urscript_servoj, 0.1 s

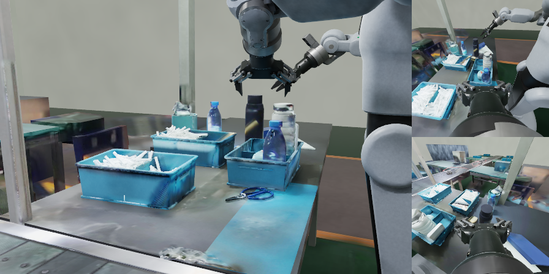R joints -115 31 79 113 47 -38 -36, 422 -431 244, 71 33 -63, 43 -90 1, 102. L joints 122 -14 -77 -130 -47 27 54, 299 148 274, 17 -75 -64, -98 -21 -1, 100. Camera 52 1022 352, 41 -89 -20, -91 -41 0
servoj([-2.0026, 0.5327, 1.3756, 1.9805, 0.8240, -0.6653, -0.6312]) # right
rq_move(0) # right
servoj([2.1214, -0.2434, -1.3470, -2.2737, -0.8187, 0.4712, 0.9389]) # left
rq_move(4) # left

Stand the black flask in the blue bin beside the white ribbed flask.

servoj([-2.0351, 0.4764, 1.3886, 1.9438, 0.8692, -0.6363, -0.6185]) # right
rq_move(5) # left
